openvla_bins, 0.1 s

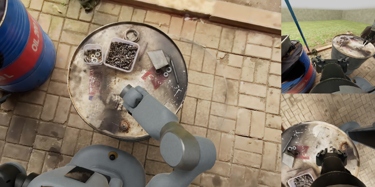R -17 76 1300, -1 19 98, -64 75 -16, 27. L -580 -31 1172, 53 -51 68, 77 62 -14, 102. Camera 1327, 0 -19 -98

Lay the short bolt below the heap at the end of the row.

132 123 127 129 135 164 66 128 128 128 128 128 128 255
